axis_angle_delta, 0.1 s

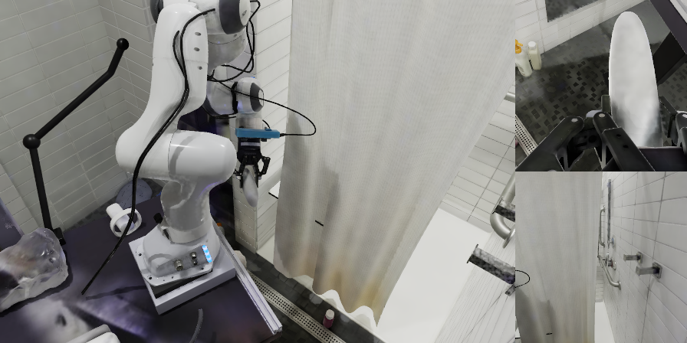R 259 159 424, -38 -64 -67, -92 37 16, 42. Camera -172 -637 1370, 36 62 -70, 86 -50 0

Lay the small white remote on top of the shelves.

position: 0.8 3.3 0.1; rotation: 0.00 -0.08 1.00 7.3; gripper: 0.2
